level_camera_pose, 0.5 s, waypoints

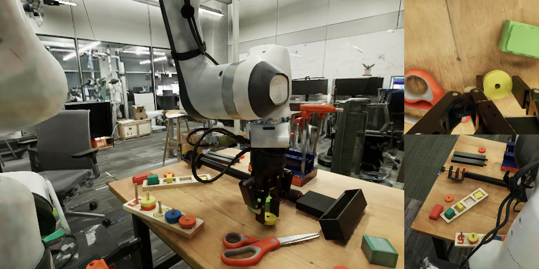R 135 277 435, 2 100 -2, 86 0 51, 35. Camera 301, -1 21 98, 100 3 0
R534569359502600498586500551035

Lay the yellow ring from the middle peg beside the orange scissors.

R534572360500600500587500550000
